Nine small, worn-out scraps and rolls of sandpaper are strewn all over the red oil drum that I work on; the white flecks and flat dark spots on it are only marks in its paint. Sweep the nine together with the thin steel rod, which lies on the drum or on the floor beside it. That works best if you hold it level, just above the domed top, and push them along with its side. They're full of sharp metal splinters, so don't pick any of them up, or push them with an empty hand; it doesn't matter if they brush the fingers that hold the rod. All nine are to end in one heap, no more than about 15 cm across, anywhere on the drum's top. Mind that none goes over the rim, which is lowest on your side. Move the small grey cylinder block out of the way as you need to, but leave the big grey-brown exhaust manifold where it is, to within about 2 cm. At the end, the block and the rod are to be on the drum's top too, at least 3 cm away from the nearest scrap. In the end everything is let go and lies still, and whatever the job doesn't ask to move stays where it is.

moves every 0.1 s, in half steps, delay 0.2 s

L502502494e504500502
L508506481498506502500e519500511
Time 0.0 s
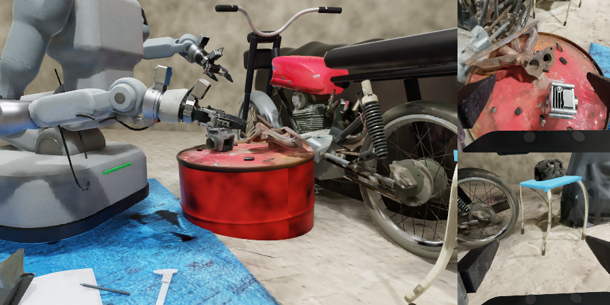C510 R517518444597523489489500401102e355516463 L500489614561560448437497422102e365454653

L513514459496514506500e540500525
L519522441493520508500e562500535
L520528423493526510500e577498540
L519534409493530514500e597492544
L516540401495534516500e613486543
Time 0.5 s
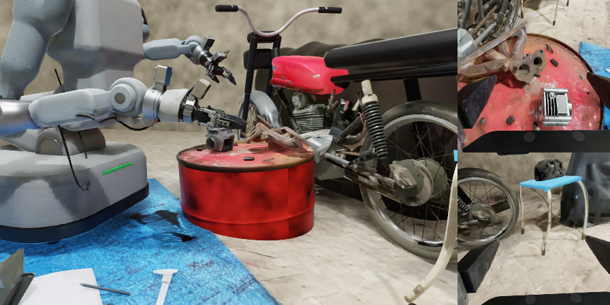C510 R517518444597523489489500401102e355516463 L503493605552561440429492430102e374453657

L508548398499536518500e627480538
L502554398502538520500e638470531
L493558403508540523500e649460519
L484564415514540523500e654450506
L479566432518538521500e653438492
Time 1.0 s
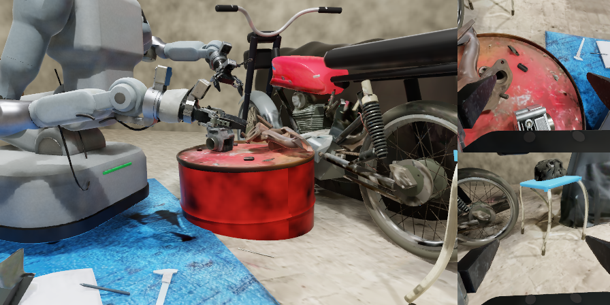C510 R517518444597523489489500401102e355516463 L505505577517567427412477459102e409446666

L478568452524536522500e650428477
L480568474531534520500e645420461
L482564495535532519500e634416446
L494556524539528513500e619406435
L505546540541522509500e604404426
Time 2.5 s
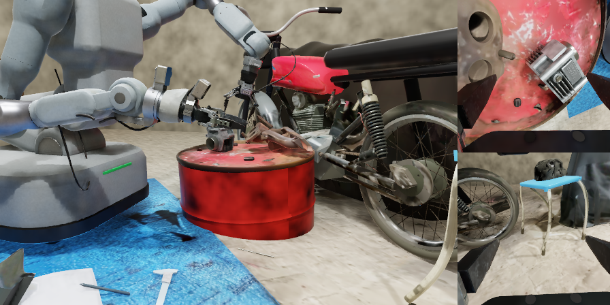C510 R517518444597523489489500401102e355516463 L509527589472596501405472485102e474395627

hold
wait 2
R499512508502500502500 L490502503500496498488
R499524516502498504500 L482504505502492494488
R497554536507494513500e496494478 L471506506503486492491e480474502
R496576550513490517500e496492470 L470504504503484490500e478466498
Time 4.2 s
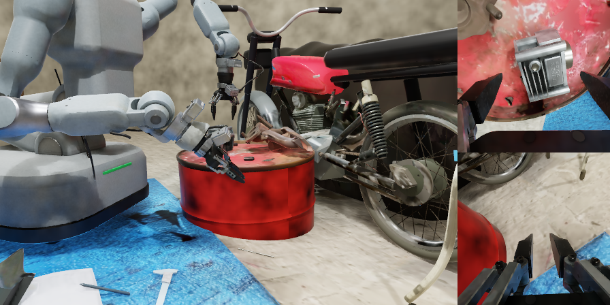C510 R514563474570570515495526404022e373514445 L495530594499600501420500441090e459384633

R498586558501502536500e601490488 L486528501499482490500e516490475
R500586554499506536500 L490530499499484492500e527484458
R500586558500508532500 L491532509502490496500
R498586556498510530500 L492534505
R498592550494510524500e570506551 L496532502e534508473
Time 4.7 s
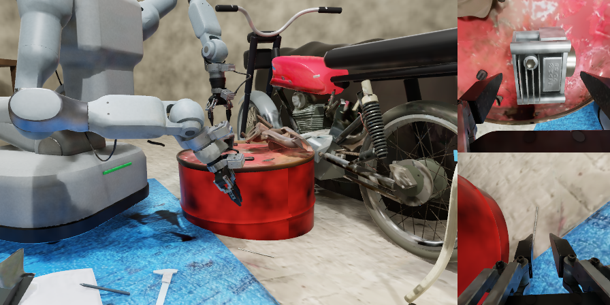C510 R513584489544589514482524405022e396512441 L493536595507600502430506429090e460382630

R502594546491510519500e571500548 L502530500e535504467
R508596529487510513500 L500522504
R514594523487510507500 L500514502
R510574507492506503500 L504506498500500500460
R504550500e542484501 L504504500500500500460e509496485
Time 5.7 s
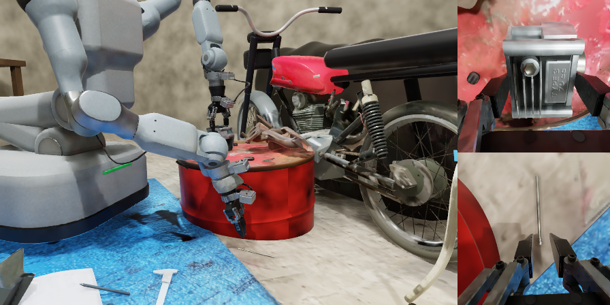C510 R515613499532595502468513406022e417512456 L492542595507600502430506429069e467384625

L500502498
L500502498
R502508500500502502494 L496490498
R506514500500502502494 L492478495
R508518505500500500495 L479476480500514500490
R508522503e529484494 L471480466502526498490
R506524502e533482492 L451492452502540500490e513480455
R511522493 L444498444504552500490e524486444
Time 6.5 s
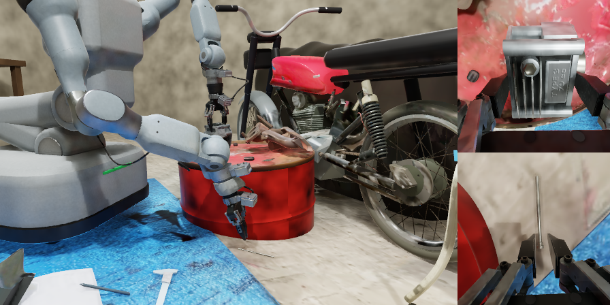C510 R517616500531595502468513406016e419511458 L489540594506600502426506433069e466381623

R508524495 L438502445506556500490
R506524502 L436504445506558502490
R506522498 L436506445504554502490
R506522498e525488508 L438506445504550502490
R506518498e526486504 L451514458504536502490
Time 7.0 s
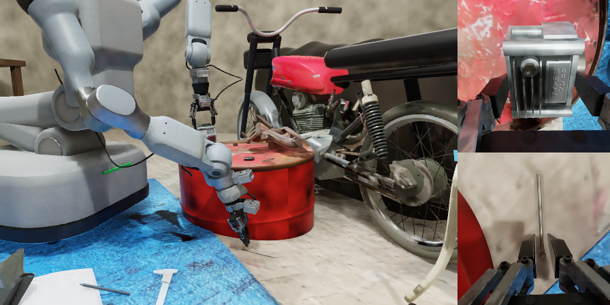C510 R519623500531595502468513406016e425508459 L475540580508600504403509478069e473380610

R506514496 L466524471502522502490
R502510500 L485522487502510500490
R500508500 L494516494
R502506500 L502508498
R502506500 L504504498
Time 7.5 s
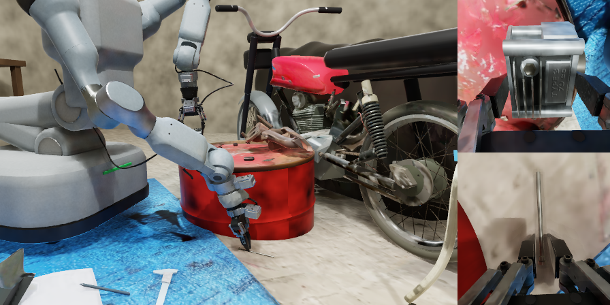C510 R520626500531595502468512406016e429507461 L467544574507600504400507496069e480385601

R502504502500498500485 L502502498498500500524
R502504502500498500485e514490501 L502500498498500500524
R502504502500500500492e514492499 L502500498500500500521e501494486
R500502498498500500494 L502500498500500500507e501496484
R498502500498500502494
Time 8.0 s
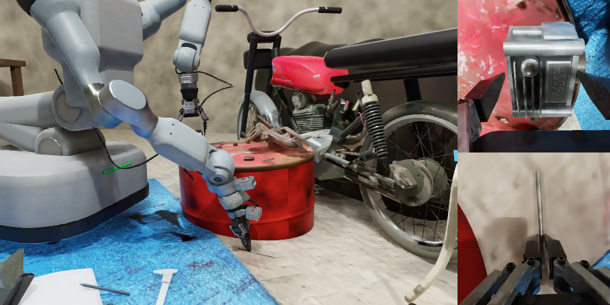C510 R521627500532595502469513406007e430506461 L467545574507600504400507496090e481386600

R496502500500500502494
R496502500
R496502500
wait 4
R496486500 L498488500
R496470498 L498476500
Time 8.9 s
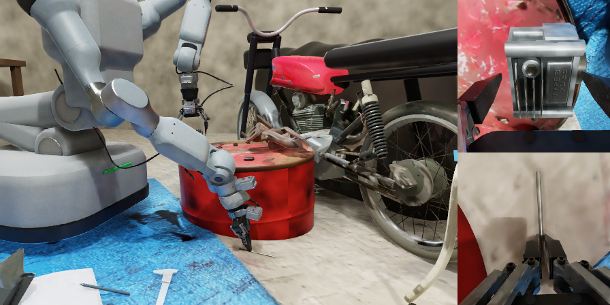C510 R521627500531595502469512406007e430505460 L468545574507600504400507496091e480384599

R504428502 L498464500
R507394509 L500460500
R509372515502498494494 L504458502500508500500
R509366517505498492494 L506458504502516500500
R509364517507496492494 L514460507502522500460e451450490
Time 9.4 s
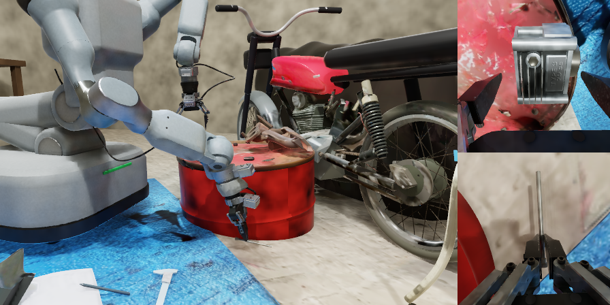C510 R517611498529596500468510406007e426504450 L468537574507600503400507498091e473376600

R507364515505496492494 L519462508500526502460
R507366517505498490494 L531474514500528502460
R504368522505498490494e507470458 L541486517502530502460
R500394524505498492494e515470467 L543498521502534502470
R502418528503496492494 L545502519500534502483
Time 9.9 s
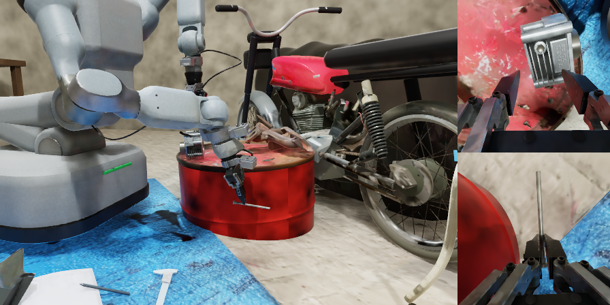C510 R515583500532595503469514406007e423501440 L472530575505600502402504520044e464367599

R484426547502496494494 L543504521502534502495
R475414564504498494494 L543506521502536502500
R471410588507498492494 L539506521500536504500e510508505
R472416600505496492494e540486525 L541506521500534504500e509510511
R472438610504496494494e552484534 L541504521500532502500
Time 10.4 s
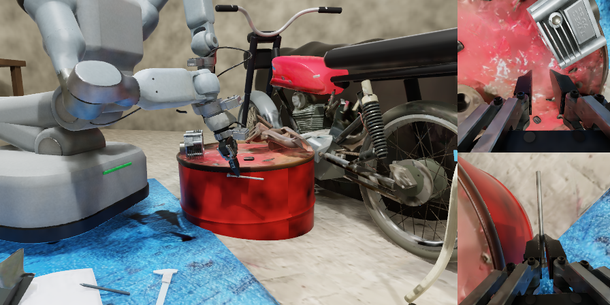C510 R510563510535594506471516406007e426498438 L482530580503600501415502552021e464367596

R478454609502496494494 L541504521500532502500
R487488593 L538504523500528502500
R500514574e537488539 L538502525500526502500
R513538543e533482521 L531506520500518502500
R524544524 L527510518500512500500
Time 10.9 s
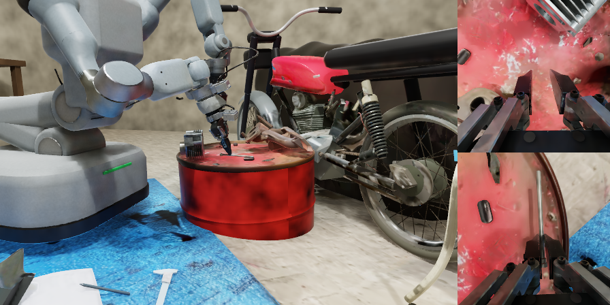C510 R504554534537592509473520406007e434498448 L491531585500600500434500575021e466369597

R521532510 L513508509498508500500
R512518505e516482497 L504504502
R510506505e521476490
R510502501
R508500499500500496514
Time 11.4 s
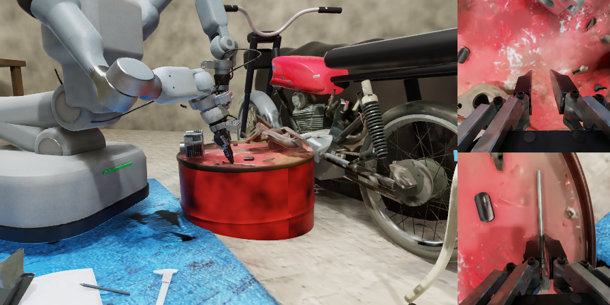C510 R507562540537592509473520406007e439495451 L496532588500600500440500580021e468370598

R506500498500500498507
hold
R504496502
R504496502
R504496502
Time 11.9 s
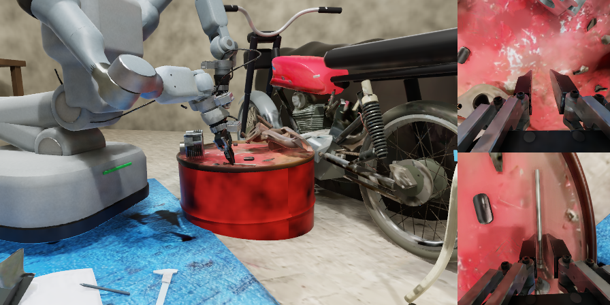C510 R507562539538592509474520406014e441494450 L495532587500600500440500580021e468370598

R504496502
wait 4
R494488498
R488474495
R480448478 L503504488
R473430462e510456445 L508508477
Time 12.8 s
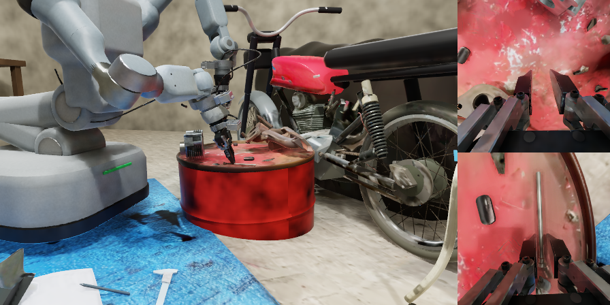C510 R506560539538592509474520406014e441492447 L495532587500600500440500580021e469371597

R477432432e500444418 L518514451502508500500
R485444409 L525520434502516500500
R485458385500500498540 L528524420502530500500
R485458377502500498540 L528524422504538498500e537532467
R486460371500500498540e436432389 L526524420504546498500e534536473
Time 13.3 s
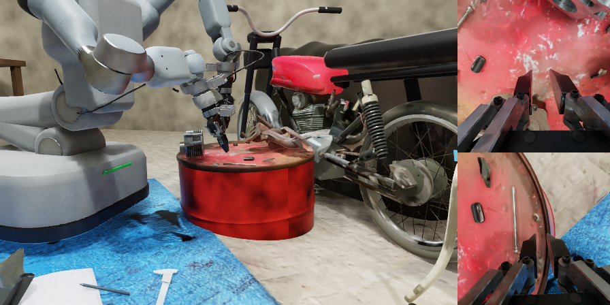C510 R501546520538592509473520406024e436482430 L500536575500600501450499586021e474375590

R488460373500500498540e432426397 L526524416504550500500
R488460371500498498540 L526524416504552500500
R486462371500500500534 L528524418504552500500e532544470
R488460371500502500518 L528526420506548500500e535550487
R490460371500500498507 L528526416504544500500
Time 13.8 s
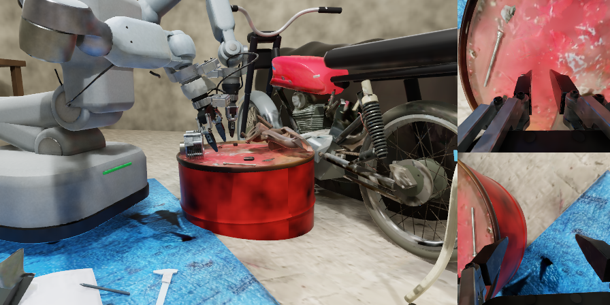C510 R497538487538592510474521406094e417467407 L506542556502600506493494600021e482383579

R491464379 L526526416502540500500
R490468391 L528528422502534502500e530556476
R492476427 L520530449502520500500e531558510
R496484450 L513530467498506500500
R498494480 L501516486
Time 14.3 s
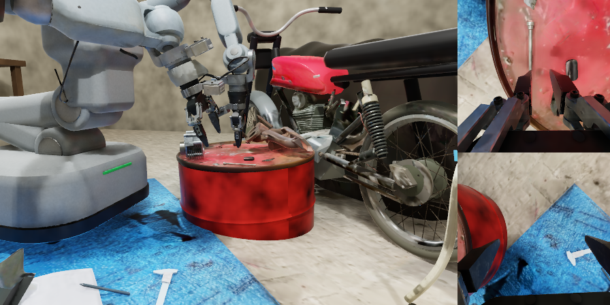C510 R495530459538592509474521406101e397455395 L513549538503600508525491596021e488394574

R501498490 L502504496e505512508
Le503506510
hold
hold
hold
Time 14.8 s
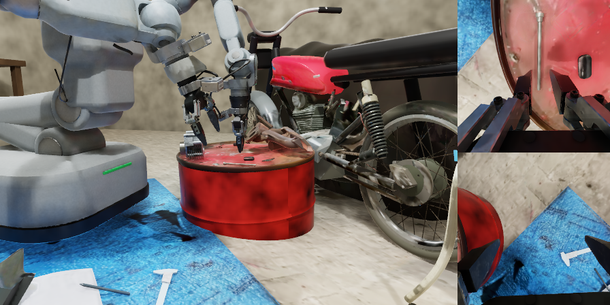C510 R495529457538592510474521406101e394453394 L513551537503600507526492596021e491400576

hold
L500516500
L500532502500502498500
L500552504e523554520
L499562508e526568526
L498546502
L498526500
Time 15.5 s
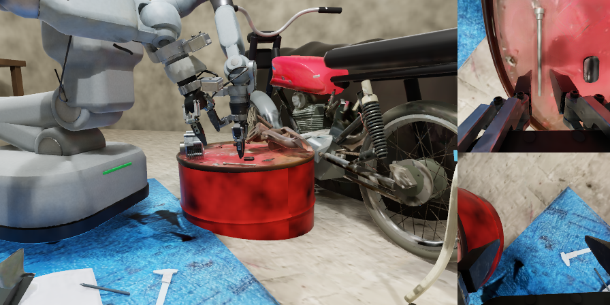C510 R495529457538592510474521406101e394453394 L514558537504600508527491596021e493405576

L502510498500500498479
L500504500500500500479e506520527
L498502500500500500488e506518529
L498502498498498500494
L498502496498500500494
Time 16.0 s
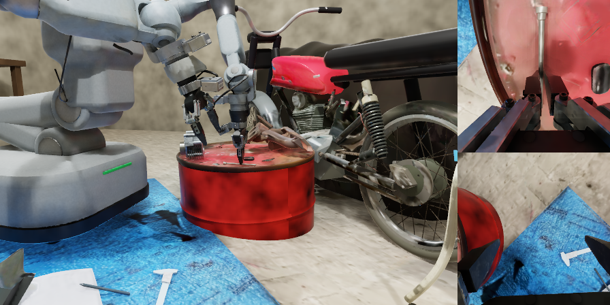C510 R495529457538592510474521406101e394453394 L514563538504600508527491596007e496412579

L498502500500500500494
hold
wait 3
L496486500
L492470499
L483464493498504500494
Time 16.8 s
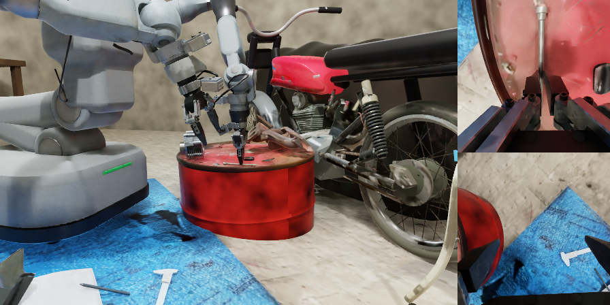C510 R495529457538592510474521406101e394453394 L513563538504600508526491596007e496412582

L475468488e494484524
L441484487498508502494e498494522
L415494483496512502494
L411498485496512502494
L427500490496510502494
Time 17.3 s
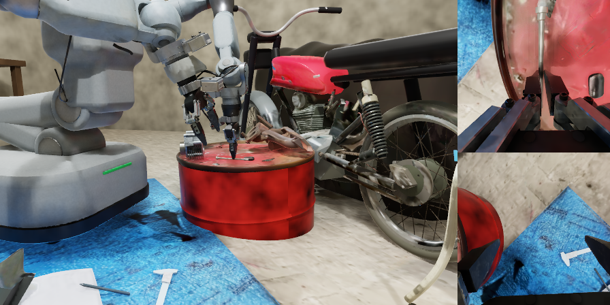C510 R495529457538592510474521406101e394453394 L502558536504600506531493595007e495410584

L458510493498506502494
L480520494
L498514496e506522504
L504504498e503512510
L504498496
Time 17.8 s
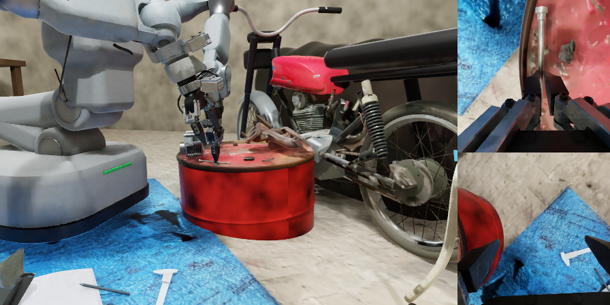C510 R495529457538592510474521406101e394453394 L491561535503600505536494593007e495412584

L504498496
L506496496
L506496496
L504498496
L504498498
hold
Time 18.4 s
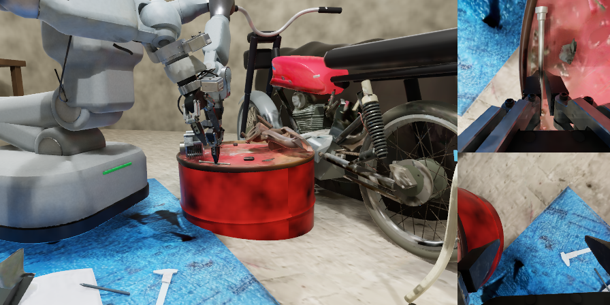C510 R495529457538592510474521406101e394453394 L491561535503600505535495593007e496413585

hold
hold
hold
L502510502500502498494
L504522504500504498494
L503520514
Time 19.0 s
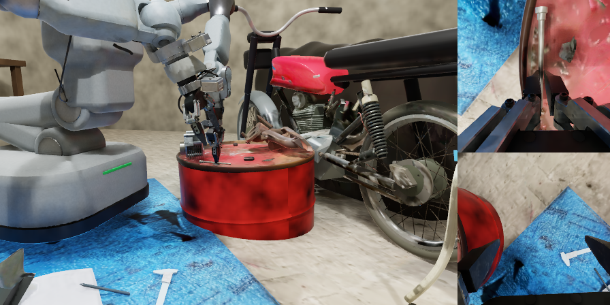C510 R495529457538592510474521406101e394453394 L492561534504600504536494593007e496413585

L504512520504500500494
L511502535
L517500545502498498494e497498540
L521498562502494496494e494494550
L519496568504494498494
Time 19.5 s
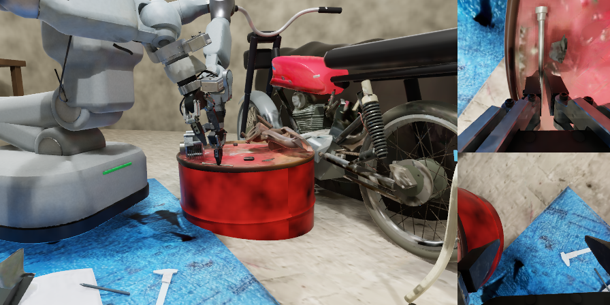C510 R495529457538592510474521406101e394453394 L495563540506600506536493593007e495414588

L521494572502484500494
L521494572500474500494
L517496571498470498494
L511494569498470498494
L504494573498480502494
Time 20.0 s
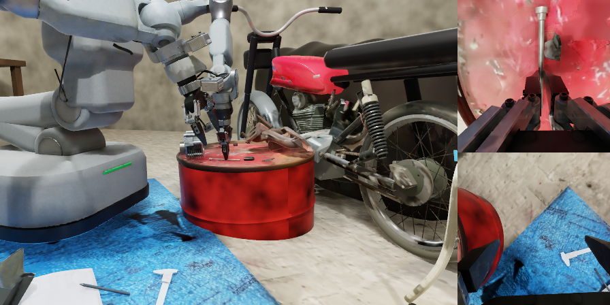C510 R495529457538592510474521406101e394453394 L500562556506600508523491597007e493412600

L506496573498492502494
L506496575498500502494
L504496573
L506496573498502502494
L507496571496502502494
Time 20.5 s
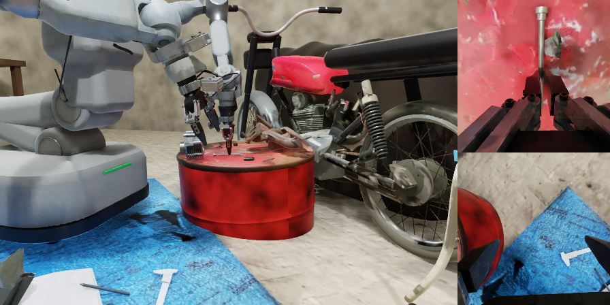C510 R495529457538592510474521406101e394453394 L503561575505600506513493599007e486409617

L506498559
L505498544
L501486512
L501474490
L513470455498494500494
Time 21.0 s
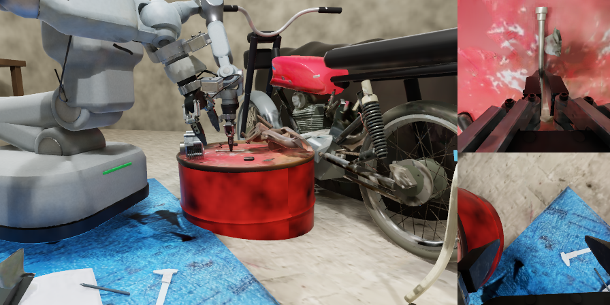C510 R495529457538592510474521406101e394453394 L505559587504600504514495599007e481406624

L527474430500488500494
L553486404500478498494e544502419
L569500387500470498494
L581506382502466498494
L583508382502462498494
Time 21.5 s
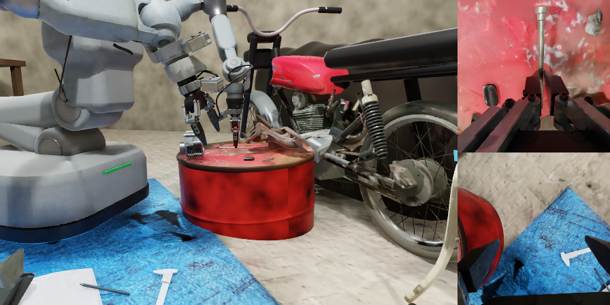C510 R495529457538592510474521406101e394453394 L513554569503600505497495600007e487406612

L587508384502462496494
L589508386502464496494
L584510398500470498494
L581514410500476496494
L554522448502486498494
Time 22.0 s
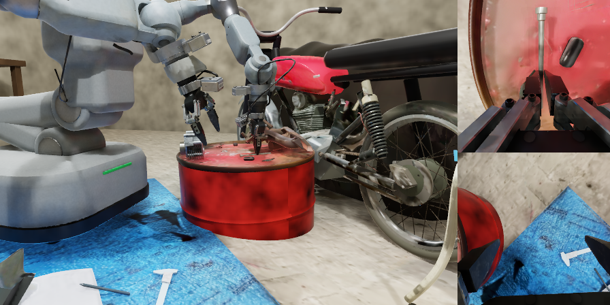C510 R495529457538592510474521406101e394453394 L532556540501600508466493594007e496415589

L530526472
L512520497
L502508498e502512504
hold
hold
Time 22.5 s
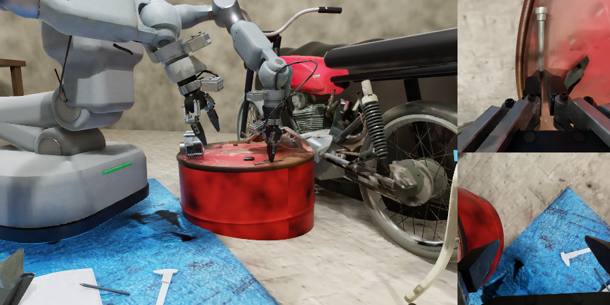C510 R495529457538592510474521406101e394453394 L540559533501600509460492591007e498423579

L498504502
L500504502
L500502502
hold
hold
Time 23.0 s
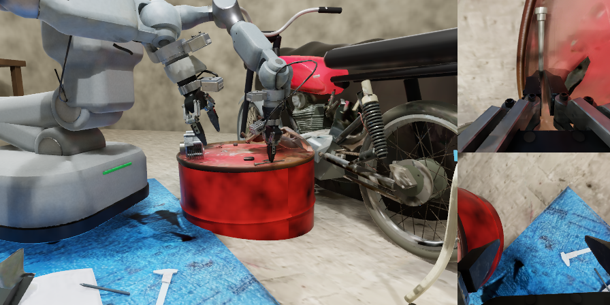C510 R495529457538592510474521406101e394453394 L540560532501600509460493591007e498424580

L500510506
L497522510
L495520514500494500494
L493510515500488500494
L484502529498474498494
L473498542498460498494e498496558
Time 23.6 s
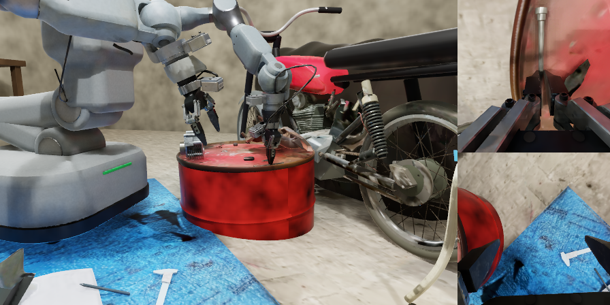C510 R495529457538592510474521406101e394453394 L539563535501600509456492589007e498425583

L458496553498462500494e495490570
L446498552498468500493
L440498550498482500493
L440498552500492500493
L440498554500502500493
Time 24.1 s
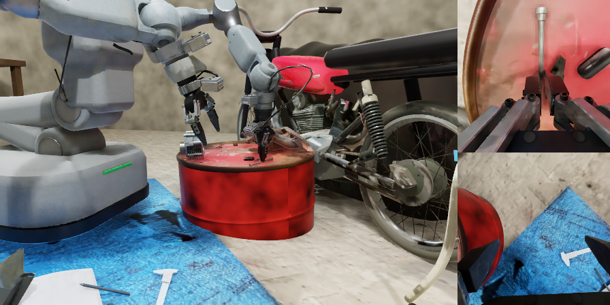C510 R495529457538592510474521406101e394453394 L532562546502600507432496573007e496423595

L440498556500510500493
L441498558500516500493
L441498558500518502493
L443498558500520502493
L447498560498520502493
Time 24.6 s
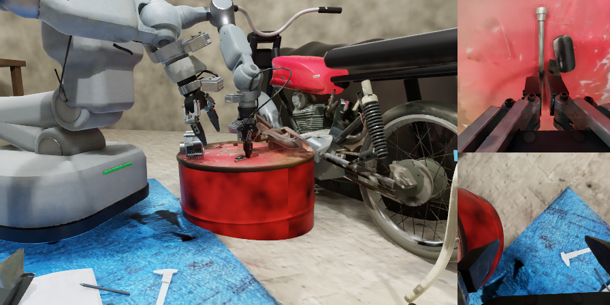C510 R495529457538592510474521406101e394453394 L518561562504600507438497578007e491417610

L449498562498518502493
L453498565500518502493
L455498565500518502493
L457498567498516502493
L459500567498514500493
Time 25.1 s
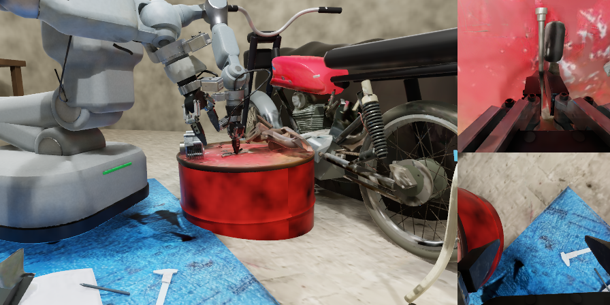C510 R495529457538592510474521406101e394453394 L508560577505600505453498588007e484412624

L461500567498514500493
L461500569496512500493
L462500571496510500493
L464502572498510502493e452484545
L466502574498510502493e453484539
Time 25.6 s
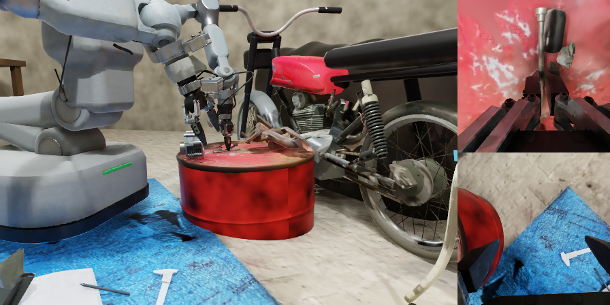C510 R495529457538592510474521406101e394453394 L500560594507600501465501594007e473409637

L470502576498508500493
L472502574498506500494
L480502557498504500493
L487502545498502498493
L496488522
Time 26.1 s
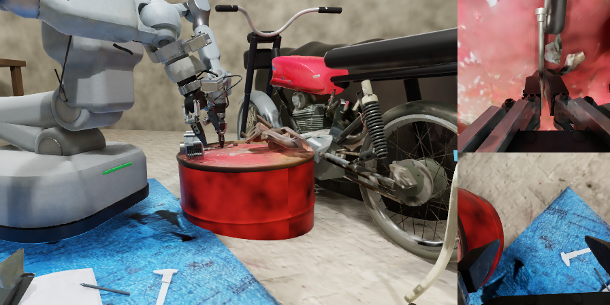C510 R495529457538592510474521406101e394453394 L493561611507600498472504596007e462405646

L502474504
L524464502498490502493
L537466513498478504493
L569478541496452504494
L590488555494434504494
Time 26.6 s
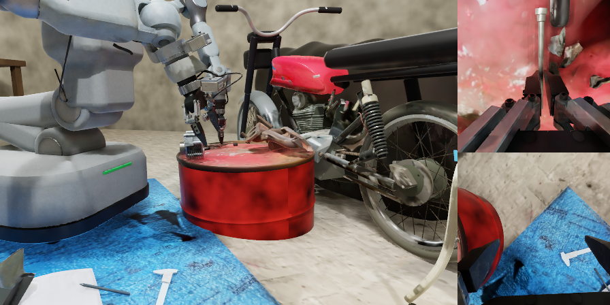C510 R495529457538592510474521406101e394453394 L495555614506600497465505593007e458403647

L603494566496424506494
L599496564493418508494
L601496566495418508494
L601496572497418510494
L595500565498434506494
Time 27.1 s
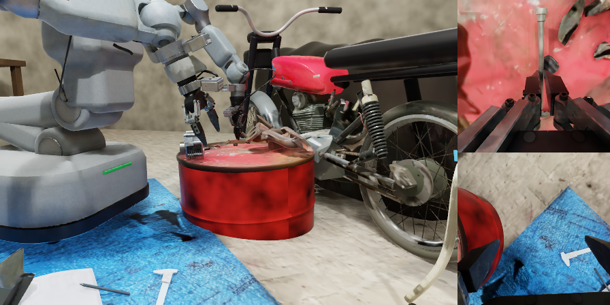C510 R495529457538592510474521406101e394453394 L516554628500600493412504548007e460409648

L586506561500450504494
L551516538502472504494
L528522522502490500494
L508516507
L504506502
